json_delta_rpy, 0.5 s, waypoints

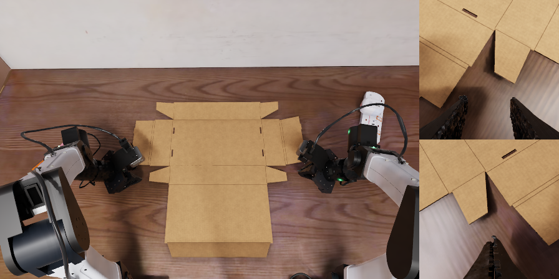R 310 -219 55, 28 50 -82, 86 -51 -2, 0. L 315 264 45, 27 -52 -81, -87 -50 3, 39. Camera -13 41 818, 50 1 -87, 0 -100 -1

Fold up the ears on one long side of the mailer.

{"right": {"position": {"x": 0.5, "y": 2.1, "z": -6.5}, "rotation": {"roll": 0.0, "pitch": 0.1, "yaw": 0.1}}, "left": {"position": {"x": 1.4, "y": -1.6, "z": -0.9}, "rotation": {"roll": -0.2, "pitch": -0.6, "yaw": 0.2}, "grip": 0.00}}
